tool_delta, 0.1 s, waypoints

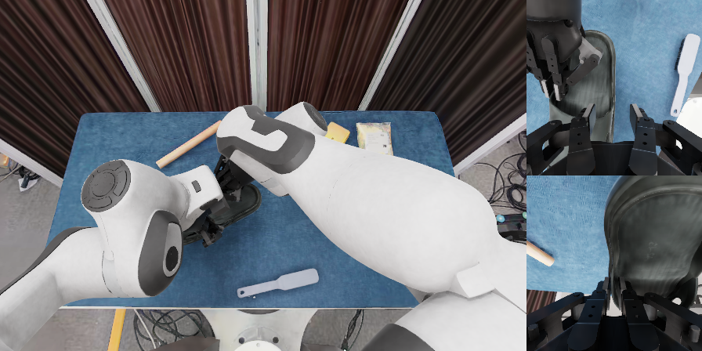R -126 729 275, -67 72 -16, 24 0 -97, 9. L -116 673 182, 24 96 13, 48 -1 -88, 40. Camera 883, -1 92 39, 100 1 0

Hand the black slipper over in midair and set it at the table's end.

R500501500500500500492 L509499540500500502501
